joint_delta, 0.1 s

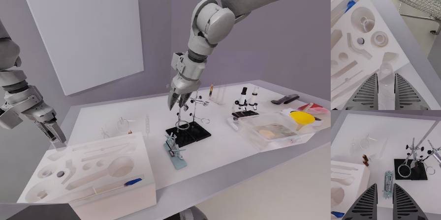R joints 52 -34 -124 -108 162 -40 -42, 279 -21 362, 40 19 -90, 45 -89 1, 44. L joints -56 6 -142 -97 44 -12 47, 203 491 242, 13 -5 -99, 28 96 -1, 46. Base. Camera -236 23 636, 87 0 -50, 0 -100 0

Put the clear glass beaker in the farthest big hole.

R500500500500500500500501 L493513511487529534502494 B500500500
